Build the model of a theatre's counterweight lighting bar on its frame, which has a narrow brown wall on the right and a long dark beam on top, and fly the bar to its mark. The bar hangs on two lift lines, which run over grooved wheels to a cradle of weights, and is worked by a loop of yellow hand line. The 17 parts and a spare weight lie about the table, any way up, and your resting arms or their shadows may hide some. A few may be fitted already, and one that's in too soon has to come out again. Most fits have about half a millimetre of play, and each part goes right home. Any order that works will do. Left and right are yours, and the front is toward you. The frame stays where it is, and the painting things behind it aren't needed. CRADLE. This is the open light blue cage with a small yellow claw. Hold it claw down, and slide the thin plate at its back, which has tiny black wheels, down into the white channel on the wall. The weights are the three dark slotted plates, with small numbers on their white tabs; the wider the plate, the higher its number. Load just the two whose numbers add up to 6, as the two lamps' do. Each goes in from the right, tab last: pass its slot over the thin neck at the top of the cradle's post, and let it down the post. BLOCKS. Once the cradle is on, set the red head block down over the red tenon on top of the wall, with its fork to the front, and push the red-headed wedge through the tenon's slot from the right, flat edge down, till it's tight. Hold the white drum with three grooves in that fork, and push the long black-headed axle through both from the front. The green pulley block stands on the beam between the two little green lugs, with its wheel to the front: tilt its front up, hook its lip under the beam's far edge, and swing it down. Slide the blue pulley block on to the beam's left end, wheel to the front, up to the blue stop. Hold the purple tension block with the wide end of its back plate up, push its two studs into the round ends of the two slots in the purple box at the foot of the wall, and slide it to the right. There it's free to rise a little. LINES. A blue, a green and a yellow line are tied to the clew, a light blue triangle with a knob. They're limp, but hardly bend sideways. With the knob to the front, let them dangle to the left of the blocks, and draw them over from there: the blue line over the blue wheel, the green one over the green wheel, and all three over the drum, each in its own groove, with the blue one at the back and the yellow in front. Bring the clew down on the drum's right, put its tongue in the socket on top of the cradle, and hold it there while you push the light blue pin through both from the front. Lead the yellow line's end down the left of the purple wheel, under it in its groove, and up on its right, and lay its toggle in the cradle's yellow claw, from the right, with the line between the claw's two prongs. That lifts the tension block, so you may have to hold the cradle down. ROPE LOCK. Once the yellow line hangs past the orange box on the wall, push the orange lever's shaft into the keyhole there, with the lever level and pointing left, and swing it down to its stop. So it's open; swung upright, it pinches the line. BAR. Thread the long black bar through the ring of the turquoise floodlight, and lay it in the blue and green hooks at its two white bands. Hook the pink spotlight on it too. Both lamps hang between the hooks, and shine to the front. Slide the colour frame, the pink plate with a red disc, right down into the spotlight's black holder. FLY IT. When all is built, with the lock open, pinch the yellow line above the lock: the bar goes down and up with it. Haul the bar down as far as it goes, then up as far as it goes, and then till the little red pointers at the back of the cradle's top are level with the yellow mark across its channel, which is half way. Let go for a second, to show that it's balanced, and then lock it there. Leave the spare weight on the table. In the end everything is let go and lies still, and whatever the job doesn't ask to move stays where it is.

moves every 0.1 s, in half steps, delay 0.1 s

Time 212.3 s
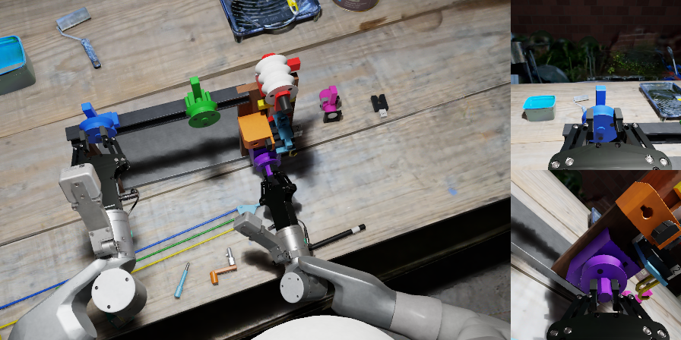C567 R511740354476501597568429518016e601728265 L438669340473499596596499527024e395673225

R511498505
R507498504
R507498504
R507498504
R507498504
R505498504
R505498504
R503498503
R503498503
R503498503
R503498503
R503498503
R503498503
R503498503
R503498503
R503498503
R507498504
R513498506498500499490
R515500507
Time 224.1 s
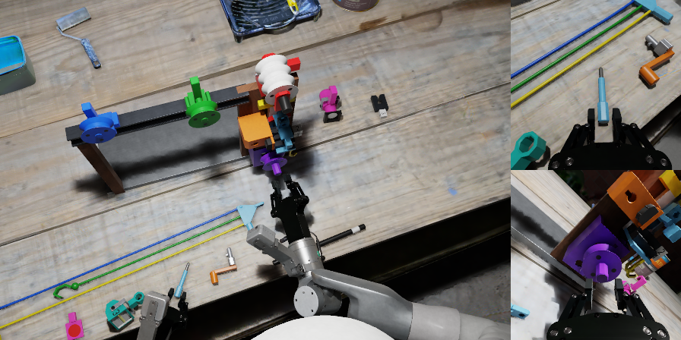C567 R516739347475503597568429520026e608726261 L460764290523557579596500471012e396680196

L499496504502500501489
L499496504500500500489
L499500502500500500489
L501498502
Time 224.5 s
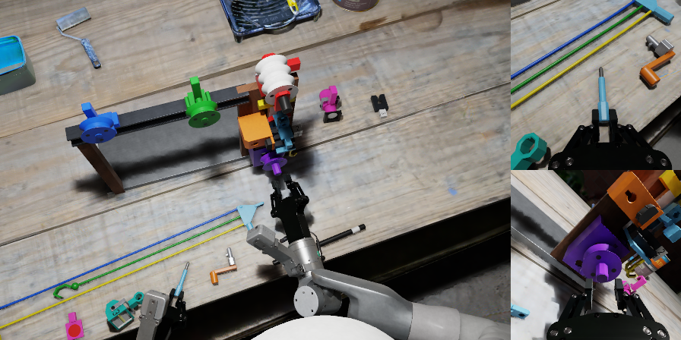C567 R516739347475503597568429520026e609725261 L460764290523557579596501471012e395680195

hold
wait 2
R495502494500490487500 L498472499
R493504489501480475500 L494444500
R493502489501480475500 L475432505509502497490
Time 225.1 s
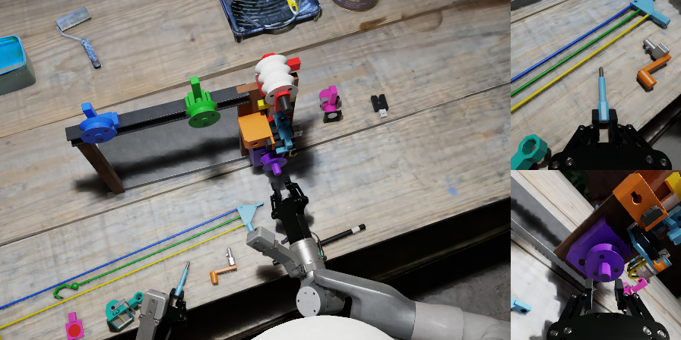C567 R516740346469505595560424524026e611723263 L460758290524557579596500471012e396677193

R494502492503484478500 L460434507517506493490
R492502491502484480500 L451442504516506494490
R494504492499484481500 L446444505516504496490
R493500494501486482500 L446444507518506495490
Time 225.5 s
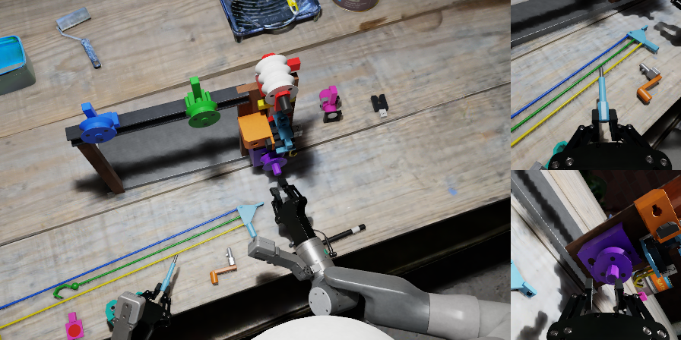C567 R514741344459511591544416530026e617717268 L454745291531545583594498466012e397667184

R493500494501486482500 L444444506519506493490
R495500494499490489500 L457464504511502497490
R497500495502490488500 L459464504511502497490
R494504492501486484500 L457448504515506492490
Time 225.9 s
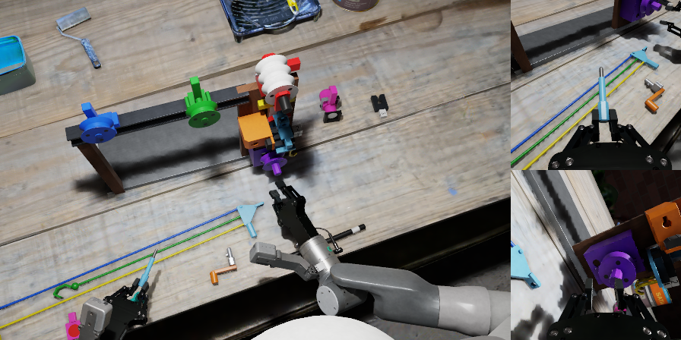C567 R514742343453515587533411533026e620712271 L446736292537535586592497461012e399661178

R493502494501486482500 L444444504516506494490
R497498497502490488500 L459462504513502498490
R497500495500490487500 L461462505513502498490
R494504492501486484500 L459450504515506492490
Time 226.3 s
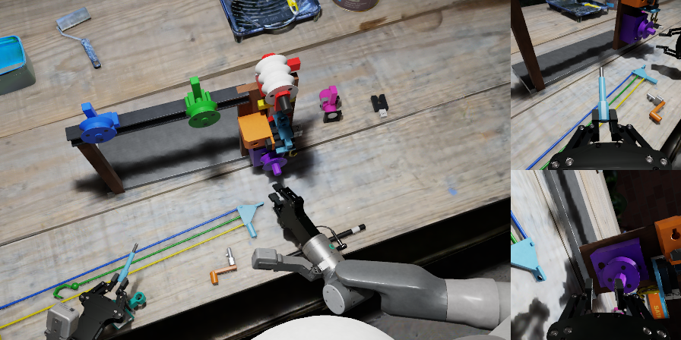C567 R513742341447521582518408535026e623707275 L437725292543522588590496457012e401659175

R493500494501486482500 L446442507517506493490
R497500497500490487500 L463462504511504497490
R497498497501490490500 L463462504513504498490
R494502492500488485500 L457448504517506493490e498494506
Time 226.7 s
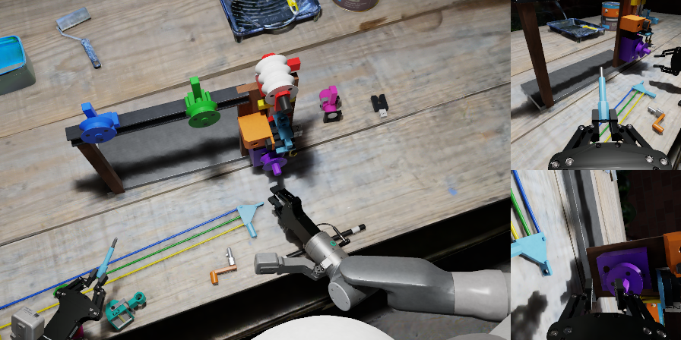C567 R512743340443526578507407536026e625703278 L431717293547513587588497453012e401658174

R494502492501486482500 L448442507519506493490e495496509
R497498497502490488500 L468470501509504497490
R497500497502490488500 L468468501509504497490
R494502492501486484500 L460452502515508492490
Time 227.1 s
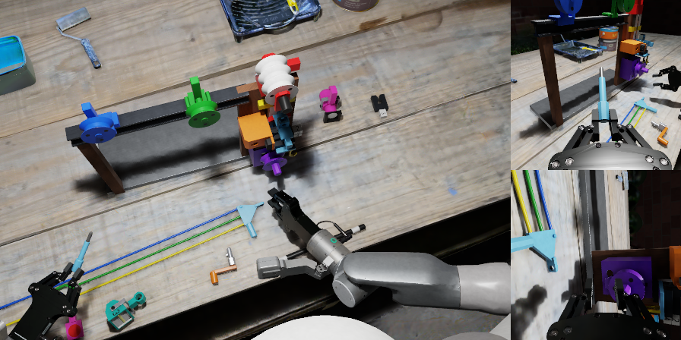C567 R511744338440532574494407535026e626699280 L423708293551502586586497449012e401658176

R494502492501486482500 L450442506519506493490
R497498497502492488500 L467462505513504498490
R495500494500488485500 L467462505514504496490
R495504490500482479500 L459448504517506493490
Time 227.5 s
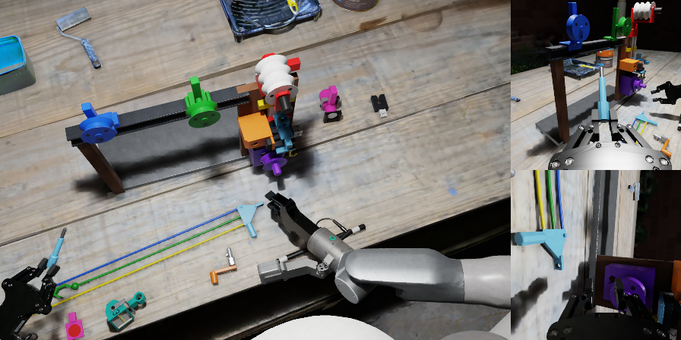C567 R510745336438541567477409534026e627695283 L414697294555488583583499445012e400660177

R495500494501486484500 L465456504514504496490
R493500494501486482500 L484480504506502500490
R493504489502480473500 L497496503
R491500489502476471500
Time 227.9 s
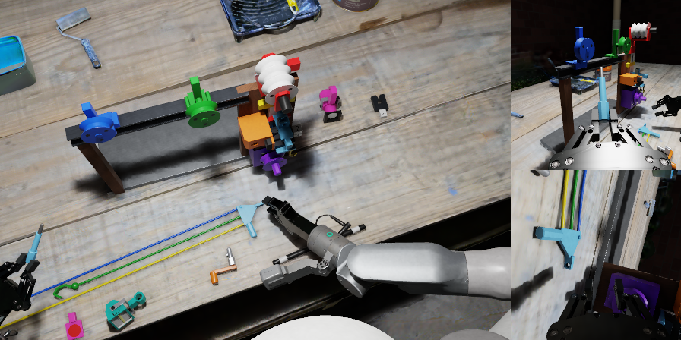C567 R509746334437550560460413530026e626691286 L411693294556484581582501443012e399662179

R492498491502478471500
R492498491502478471500
R489500488502476473500
R487500488502476473500
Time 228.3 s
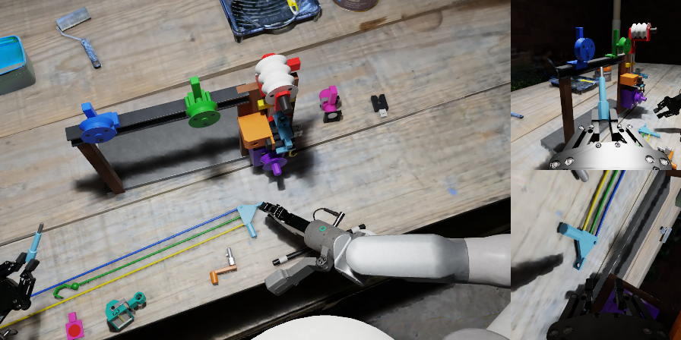C567 R508747331440563549438424521026e625688290 L411693295556484581582501443012e399662179

R488500490502478471500
R490500493502478471500
R488500492502478473500
R490502493502478471500
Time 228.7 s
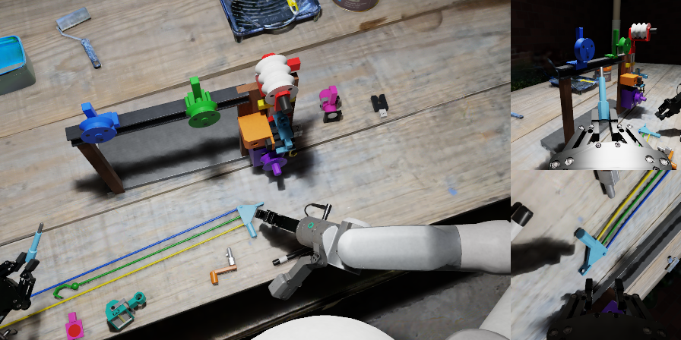C567 R507748329447575540421439509026e620686296 L411693295556484581582501443012e399662179

R488502490502476471500
R488500490502476473500
R488502490502478473500
R488502490502478471500
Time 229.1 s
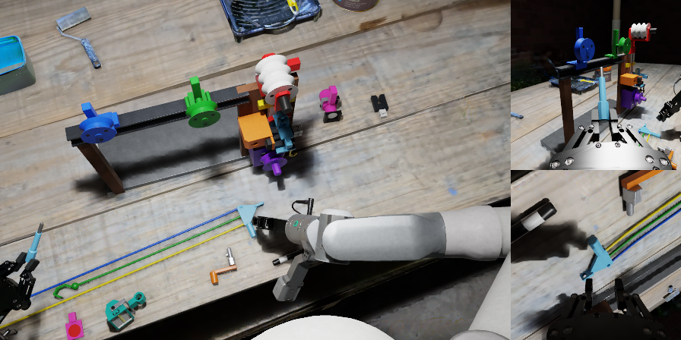C567 R506749326459586532409460493026e611684303 L411693295556484581582501443012e399662179

R489502488500476471500
R488502490500476471500
R488502490502478471500
R488502490502480473500
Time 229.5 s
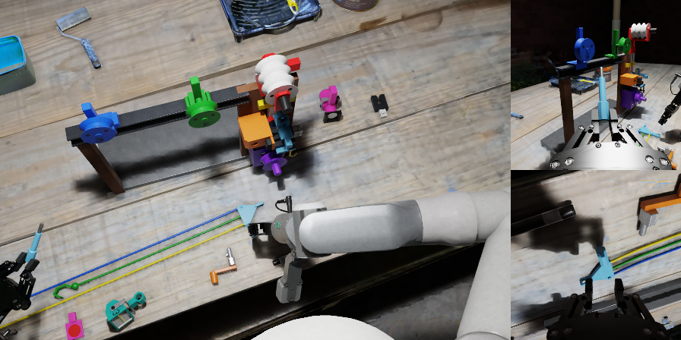C567 R505750323472592527405477479026e602681308 L411693295556484581582501443012e399662179

R490502491501480475500e445454531
R493502496501484482500e455446526
R493496502505484483500
R493500496503482478500
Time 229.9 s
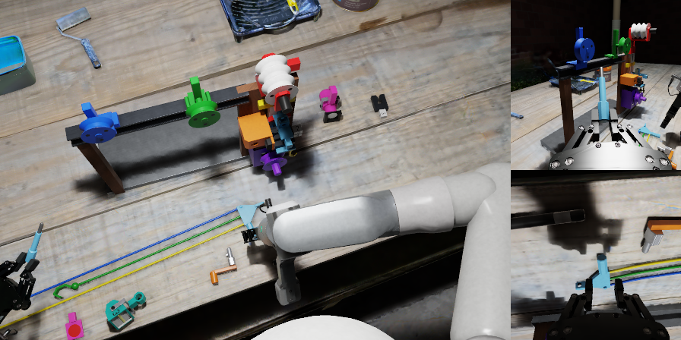C567 R503751321485596524406494465026e591674314 L411693295556484581582501443012e399662179

R494502492501486482500e449458516
R494500498502494492500e472462510
R500496508
hold
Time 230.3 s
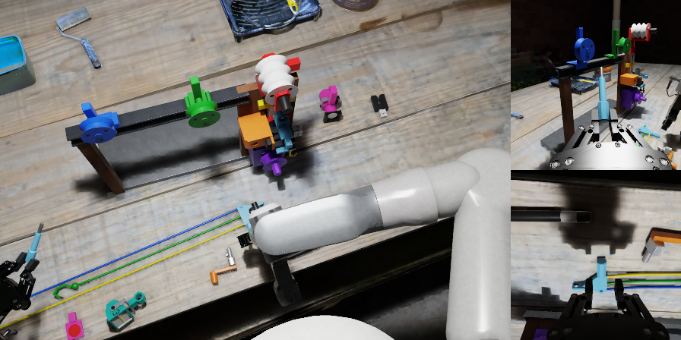C567 R503751320489596524408500461026e586670315 L411693295556484581582501443012e399662179

hold
hold
R495520509
R493538515
R499542510496498499500e484488504
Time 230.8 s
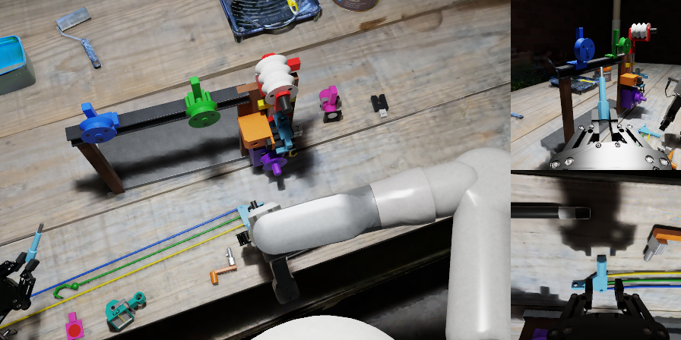C567 R502755322489596525408499461026e585670316 L411693295556484581582501443012e399662179

R500534506e484478506
R500522515
R498520508
R499518504
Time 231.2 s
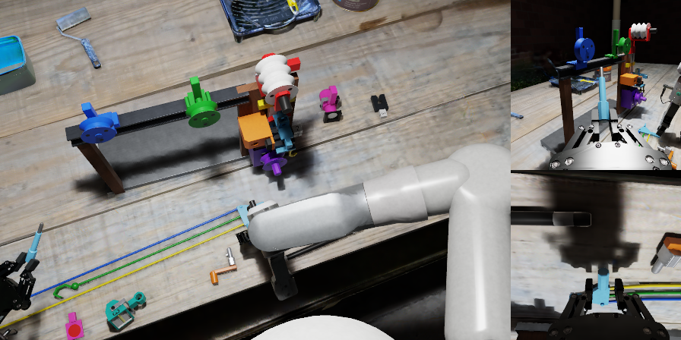C567 R502760324489597524408499460026e583668316 L411693295556484581582501443012e399662179

R500514500e487482502
R499514502e484476504
R500510508
R501512504
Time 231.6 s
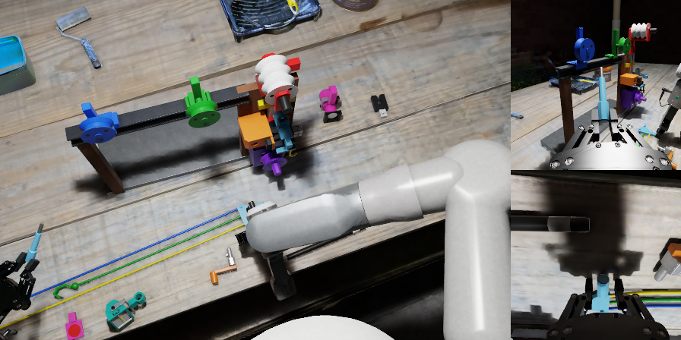C567 R501763324489597523408499460026e581667316 L411693295556484581582501443012e399662179

R499510502
R500506500500500500473
R500504500500500500474e494490500
R501502498500500500485e494490500
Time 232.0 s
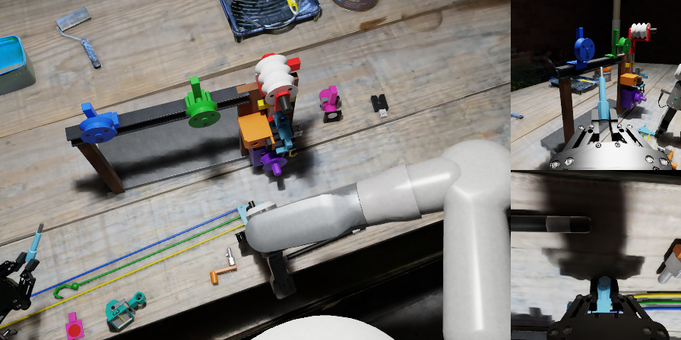C567 R501764325489596524408499460014e580667316 L411693295556484581582501443012e399662179

R501502498500500500487
R501502498500500500487
R501502498500500500487
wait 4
R496482499499500502490
R492462500498502506490
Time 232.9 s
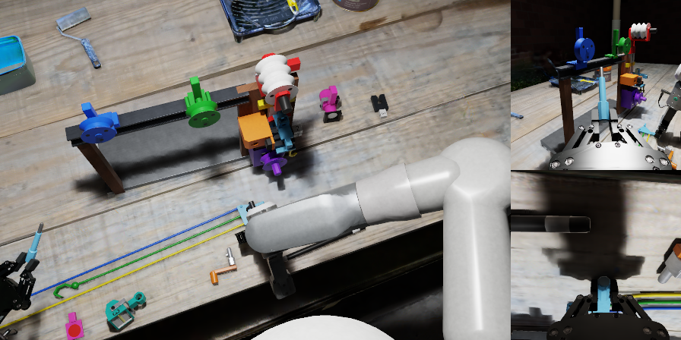C567 R501764324488597523408498461014e581665316 L411693295556484581582501443012e399662179

R470438497496506520490
R454426494493510529490
R447422490490510534490
R444422492490510534490
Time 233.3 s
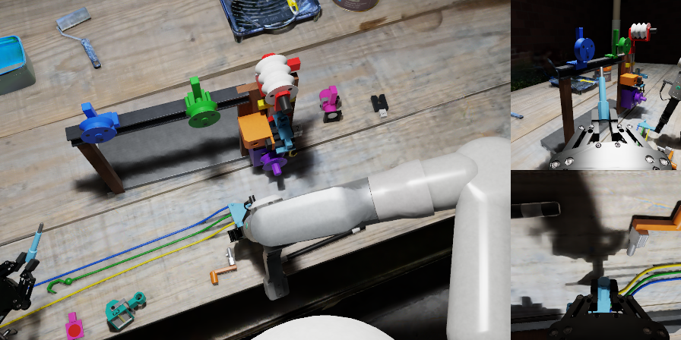C567 R493751322472594519408480466014e586663316 L411693295556484581582501443012e399662179

R446422492492510535490
R446420492492510535490
R446420492491508531490
R443418493491506529490
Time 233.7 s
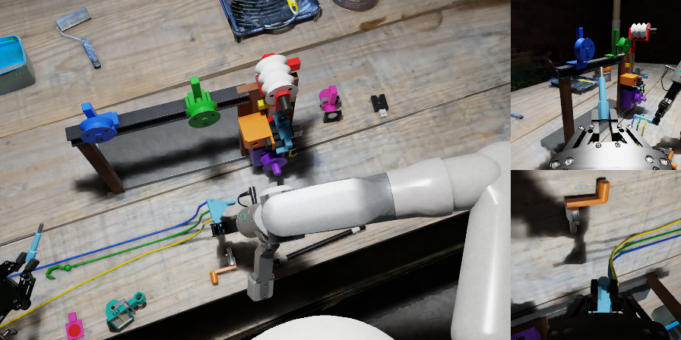C567 R481736319452587514414456474014e590662315 L411693295556484581582501443012e399662179

R440412497494504527490
R439408501495502524490
R437406502496502522490
R435404501497500522490
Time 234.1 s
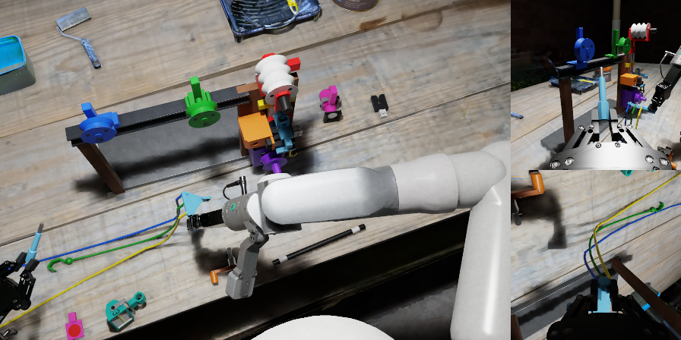C567 R469719317438578510422441479014e589661315 L411693295556484581582501443012e399662179

R433404501497500524490
R435404501495500524490
R435406499496500522490
R435404499496500522490e467502505
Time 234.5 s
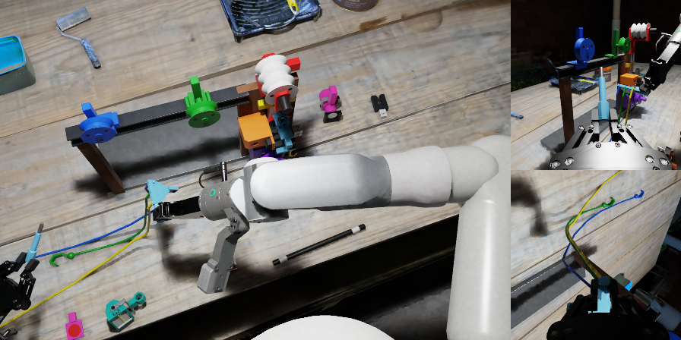C567 R456701317427568507432429481014e584659316 L411693295556484581582501443012e399662179

R436404497495500524490e463504504
R438408498493502523490
R442408499497502518490
R445406502498500514490
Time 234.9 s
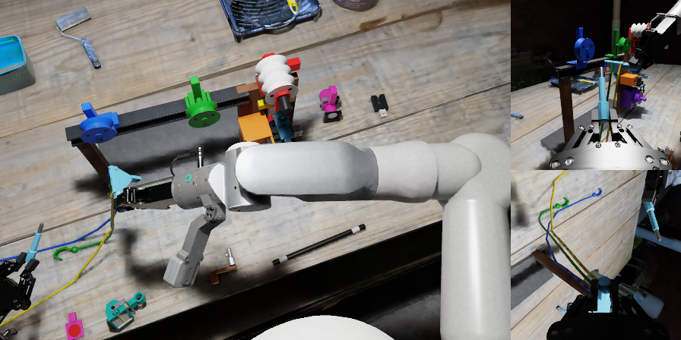C567 R442681316417556505444418485014e575657316 L411693295556484581582501443012e399662179

R452406506500500508490
R459408511
R462406516
R465408521
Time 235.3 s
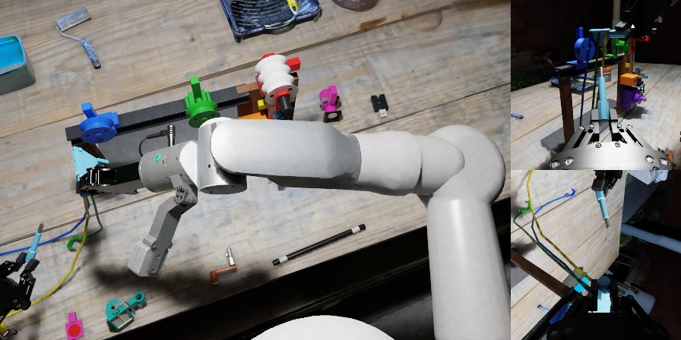C567 R435666318416554505446417485014e567652315 L411693295556484581582501443012e399662179

R474418532
R480426538
R485432543
R487434542
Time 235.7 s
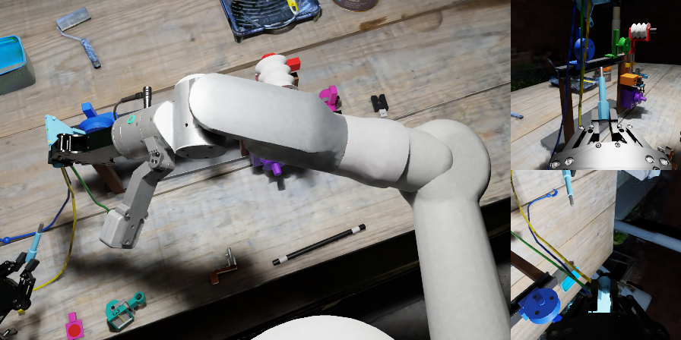C567 R431653325416554505446418485014e560645313 L411693295556484581582501443012e399662179

R492458527
R498480508
R499492498
R501492498
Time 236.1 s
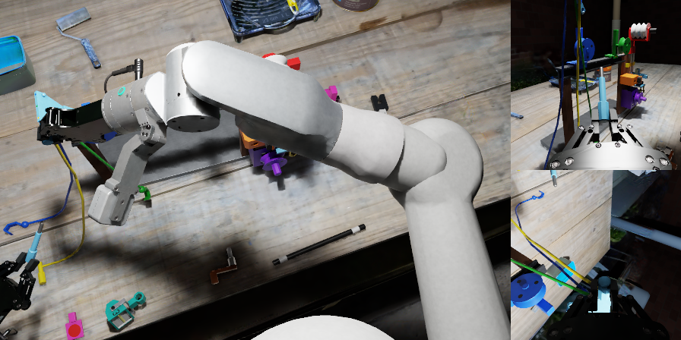C567 R430648329416554505446417485014e557643311 L411693295556484581582501443012e399662179

R501492498
R501492498
R500494500
hold
